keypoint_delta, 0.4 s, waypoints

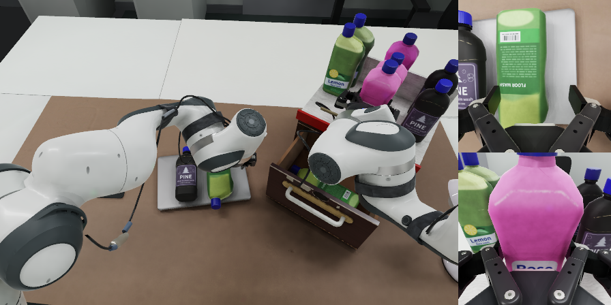R 368 564 599, 57 22 79, 81 -1 -58, 73. L -13 831 570, -16 94 30, 99 15 7, 88. Camera 924, -1 80 60, 100 1 0

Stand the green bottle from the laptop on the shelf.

R506499507517498488482497514 L484517510486504501488492501
